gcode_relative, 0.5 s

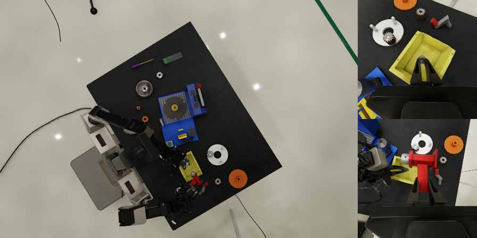R 274 -328 210, 65 13 -75, 18 -98 -2, 22. L 314 -234 87, 36 -71 -60, -89 -45 0, 15. Camera 382 -31 1459, 3 5 -100, 85 -52 0

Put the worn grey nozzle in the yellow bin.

T1 G91 G1 X0.0 Y0.0 Z0.0 A0.0 B0.0 C0.0 S0.0
T2 G91 G1 X2.1 Y0.7 Z-13.5 A1.8 B0.7 C-0.1 S0.0
